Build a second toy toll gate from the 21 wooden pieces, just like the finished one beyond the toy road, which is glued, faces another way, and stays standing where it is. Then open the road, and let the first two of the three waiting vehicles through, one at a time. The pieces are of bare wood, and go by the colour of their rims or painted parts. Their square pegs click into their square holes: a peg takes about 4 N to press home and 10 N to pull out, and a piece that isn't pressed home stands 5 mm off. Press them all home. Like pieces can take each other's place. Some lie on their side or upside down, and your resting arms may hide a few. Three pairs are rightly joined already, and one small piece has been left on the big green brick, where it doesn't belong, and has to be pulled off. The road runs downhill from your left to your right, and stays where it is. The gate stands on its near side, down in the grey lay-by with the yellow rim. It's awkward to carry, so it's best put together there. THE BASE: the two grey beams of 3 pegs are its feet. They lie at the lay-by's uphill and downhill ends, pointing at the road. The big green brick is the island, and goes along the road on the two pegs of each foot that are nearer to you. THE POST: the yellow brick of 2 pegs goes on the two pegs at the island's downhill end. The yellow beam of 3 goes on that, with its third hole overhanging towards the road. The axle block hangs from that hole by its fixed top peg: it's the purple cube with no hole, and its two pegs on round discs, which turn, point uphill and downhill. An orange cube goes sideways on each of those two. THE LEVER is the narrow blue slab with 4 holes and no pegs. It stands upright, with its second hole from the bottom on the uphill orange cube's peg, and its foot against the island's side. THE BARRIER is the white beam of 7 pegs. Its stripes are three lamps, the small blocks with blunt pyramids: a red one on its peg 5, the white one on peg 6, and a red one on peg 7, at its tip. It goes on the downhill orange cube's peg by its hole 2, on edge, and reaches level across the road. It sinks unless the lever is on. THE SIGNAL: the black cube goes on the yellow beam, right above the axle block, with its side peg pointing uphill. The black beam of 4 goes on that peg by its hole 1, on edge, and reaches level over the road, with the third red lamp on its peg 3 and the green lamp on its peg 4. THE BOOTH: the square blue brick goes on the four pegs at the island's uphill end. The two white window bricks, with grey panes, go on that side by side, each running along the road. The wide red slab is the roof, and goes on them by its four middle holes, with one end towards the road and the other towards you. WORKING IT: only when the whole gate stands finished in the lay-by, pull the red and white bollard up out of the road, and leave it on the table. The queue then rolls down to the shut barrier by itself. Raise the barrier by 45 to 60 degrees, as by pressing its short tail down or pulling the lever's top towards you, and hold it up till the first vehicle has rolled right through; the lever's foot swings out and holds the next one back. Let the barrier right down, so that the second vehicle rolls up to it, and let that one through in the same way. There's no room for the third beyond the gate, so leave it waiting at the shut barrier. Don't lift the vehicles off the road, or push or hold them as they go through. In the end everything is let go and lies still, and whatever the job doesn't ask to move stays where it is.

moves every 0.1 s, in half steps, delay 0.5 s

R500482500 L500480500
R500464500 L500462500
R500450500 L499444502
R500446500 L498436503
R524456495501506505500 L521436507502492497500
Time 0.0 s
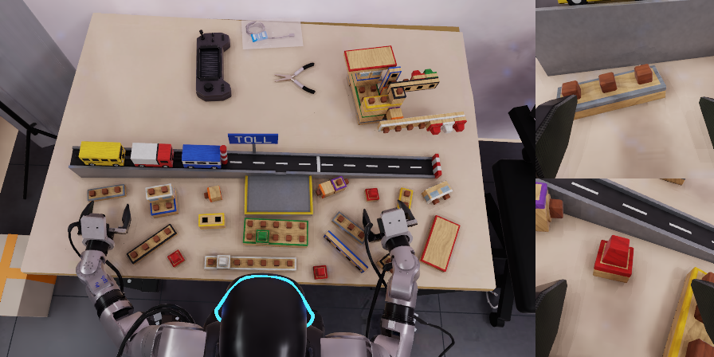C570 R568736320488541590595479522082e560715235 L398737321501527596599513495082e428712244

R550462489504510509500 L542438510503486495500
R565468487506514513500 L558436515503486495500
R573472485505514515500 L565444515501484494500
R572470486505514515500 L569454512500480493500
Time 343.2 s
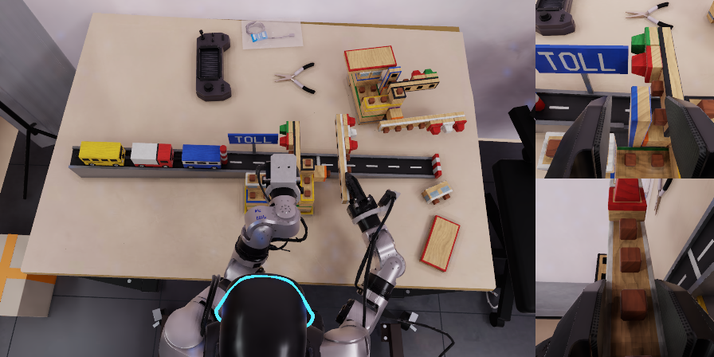C570 R543719333462501593504600501031e546721251 L505700334499549587600501500036e485704274

R495508501
R492508502502498501490
R492502502
R493496500
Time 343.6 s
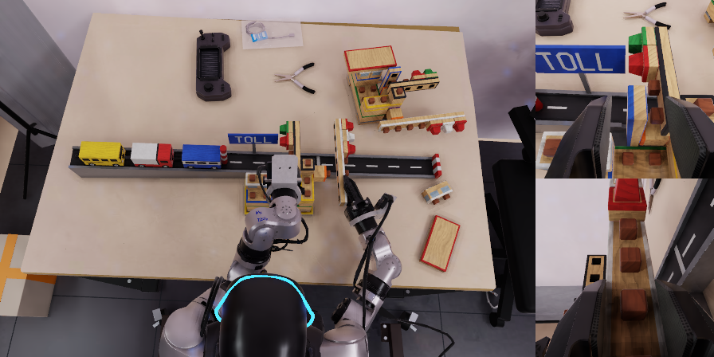C570 R543723333464501593501600499031e544722251 L505700334499549587600501500036e486704273

R493496500
R493494500
R493494500
R493494500
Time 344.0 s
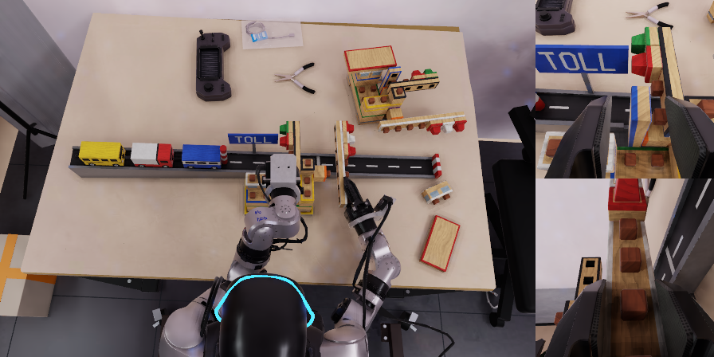C570 R543725333464501593499600499031e544722251 L505700334499549587600501500036e486704273

R495494501
R497494501
R499496502
R499496502
hold
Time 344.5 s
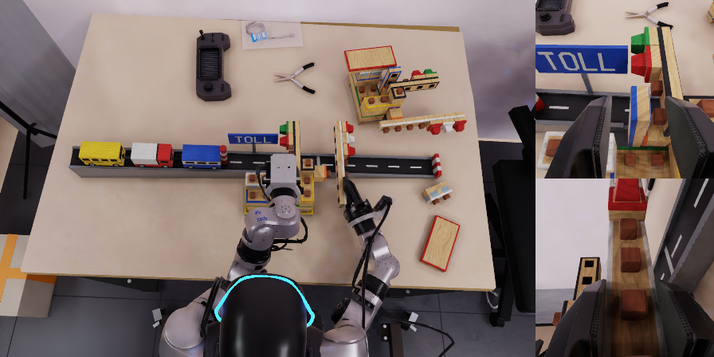C570 R543726333464501593499600499031e544722251 L505700334500549587600501500036e486704273

hold
hold
L503516511
L503528518
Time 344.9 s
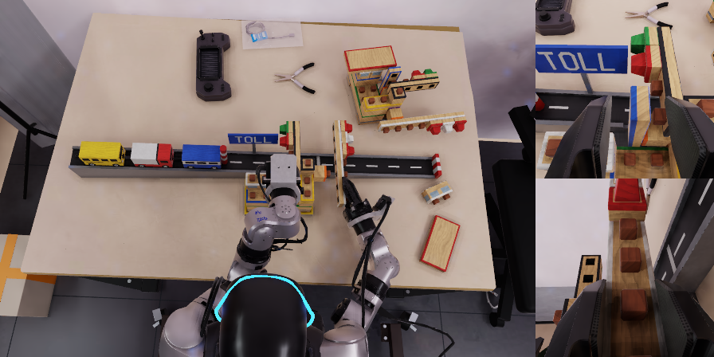C570 R542725333463500593500600499031e544722251 L505700334500549587600501500036e486704273

L506534522
L503528515
L502522513
L497522512
L497520512
L496520511
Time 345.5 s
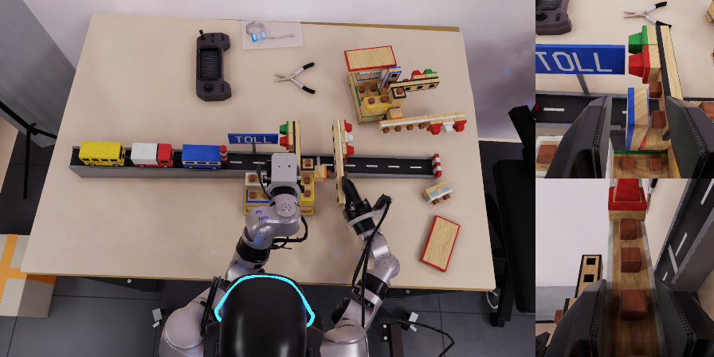C570 R542725333463500593500600500031e544722252 L506703336500549587600500500036e484704273

L496516507
L496516507
L497518510
L496514507
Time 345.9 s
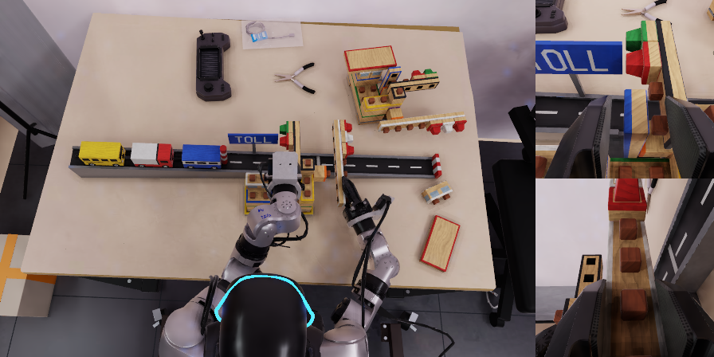C570 R542725333463500593500600500031e544722252 L506706338500549587600500500036e483705274

L495510504
L496506502498498499464
L496506502497498501464
L495504501497498501478
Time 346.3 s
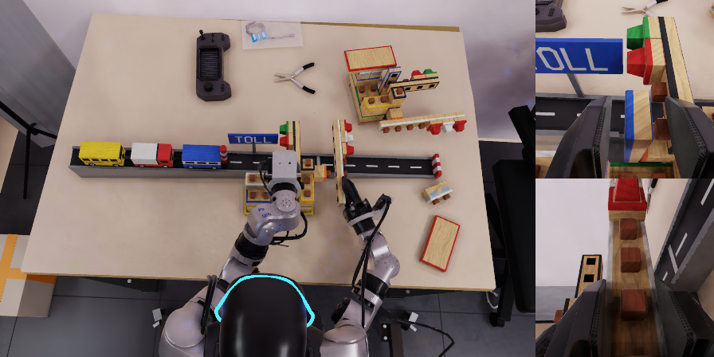C570 R542725333463500593500600500031e544722252 L507708340501549587600500499036e482706274

L497504501500500500485
L497504501500500500485
L497504501500500500485
hold
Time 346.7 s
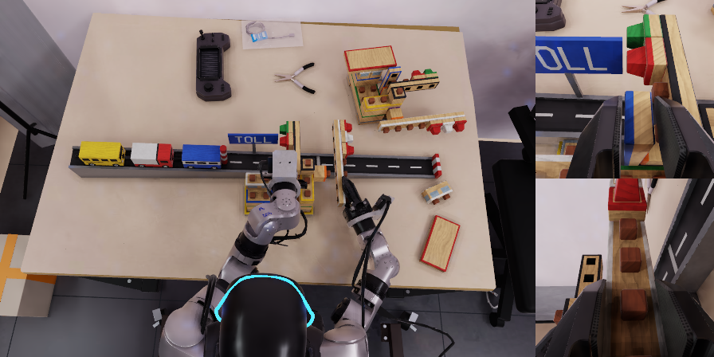C570 R542725333463500593500600500031e544722252 L506709340500549587600500500015e481706274

hold
hold
hold
hold
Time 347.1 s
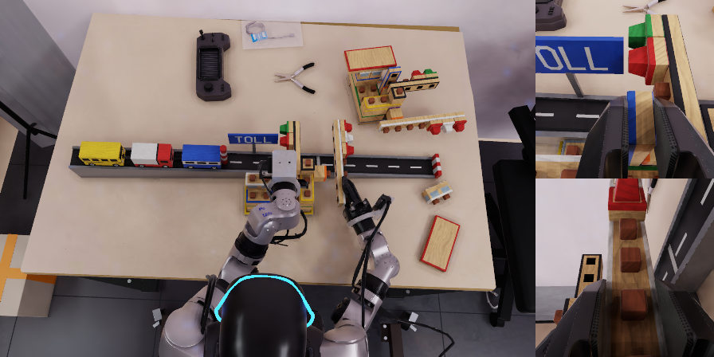C570 R542725333463500593500600500031e544722252 L506709340500549587600500500016e481706274

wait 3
R498500515
R497498526
R496502530
R495504525
R496506519
R495504513
R493502512
R492500514
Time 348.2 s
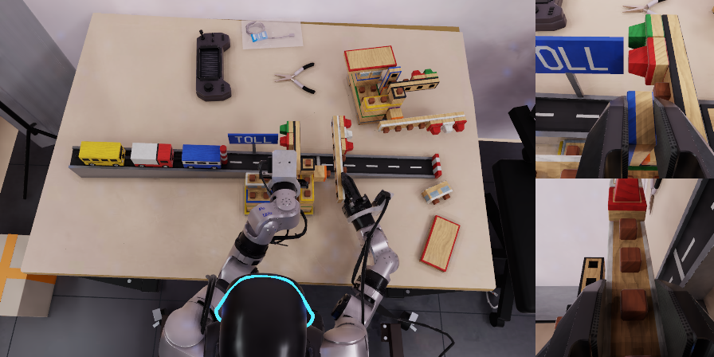C570 R542724336463499593500600500031e544721254 L506709340500549587600500500016e481706274

R492500509
R490502506
R489500503
R490500501
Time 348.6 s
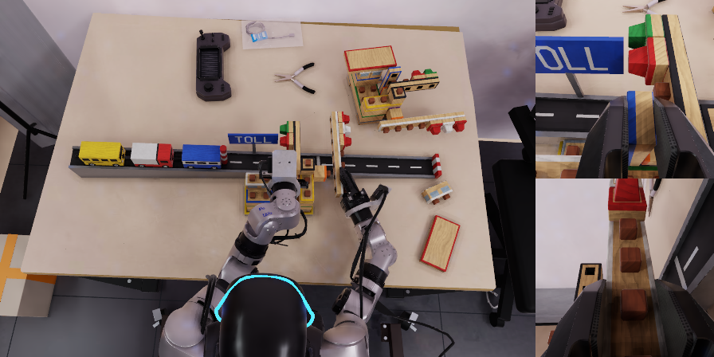C570 R541725339463500593500600500031e544719257 L506709340500549587600500500016e481706274

R495498501
hold
hold
hold
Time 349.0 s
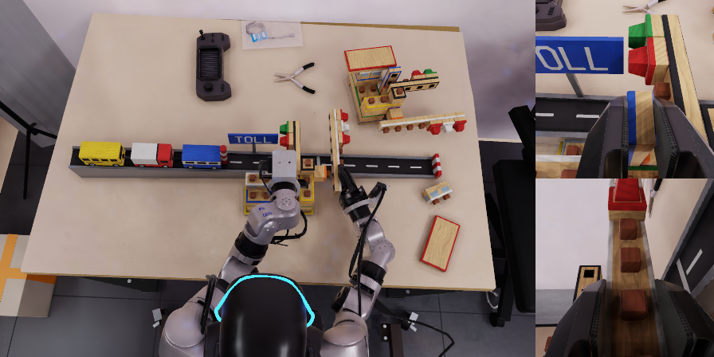C570 R540725340463500593499600499031e544719258 L506709340500549587600500500016e481706274

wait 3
R493498500501500503490
R490498501
R487498502
R487498502
R486500501
R487500502 L498504499
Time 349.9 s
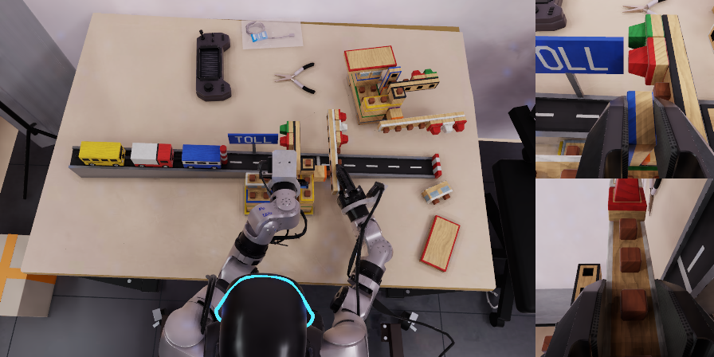C570 R539725341463500593499600499031e543719258 L506709340500549587600500500016e481706274

R492500502
R493500500
R493500500
R493500500
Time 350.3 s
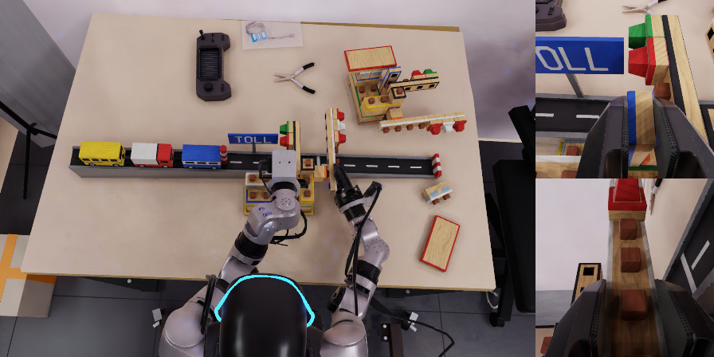C570 R537725341464500593498600500031e542720258 L506709340500549587600500500016e481706274

R493500500
R493498500
R493500500
R494498499
